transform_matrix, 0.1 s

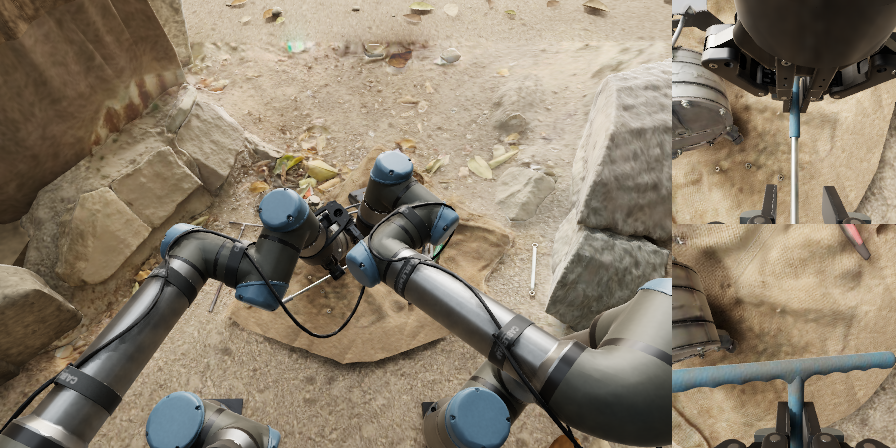R 368 -84 235, -9 14 -99, -82 -57 0, 11. L 318 -13 293, 17 -27 -95, -82 -57 2, 34. Camera -112 -24 1110, 55 0 -83, -1 -100 -1
right matrix: 0.566 -0.819 -0.093 0.368 -0.808 -0.573 0.136 -0.084 -0.164 -0.002 -0.986 0.235; gripper: 0.011
left matrix: 0.549 -0.819 0.169 0.318 -0.771 -0.574 -0.275 -0.013 0.322 0.020 -0.947 0.293; gripper: 0.034

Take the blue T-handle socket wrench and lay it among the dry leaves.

right matrix: 0.566 -0.819 -0.093 0.368 -0.808 -0.574 0.135 -0.084 -0.164 -0.001 -0.986 0.235; gripper: 0.000
left matrix: 0.549 -0.819 0.168 0.325 -0.771 -0.574 -0.275 -0.021 0.322 0.021 -0.947 0.261; gripper: 0.035
